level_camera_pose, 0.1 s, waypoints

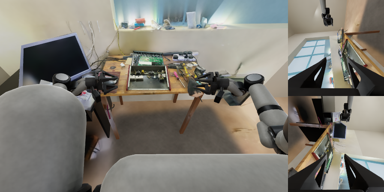R 267 376 459, -95 17 26, -18 -98 -1, 48. L -144 371 459, 95 16 26, -17 99 1, 59. Base. Camera 560, 0 72 70, 100 0 0
R567594365405517526482402499048 L464593365595516526483599501059 B500500500

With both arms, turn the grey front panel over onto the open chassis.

R567594365405517525483402499050 L464593365595516526483599501060 B510501500
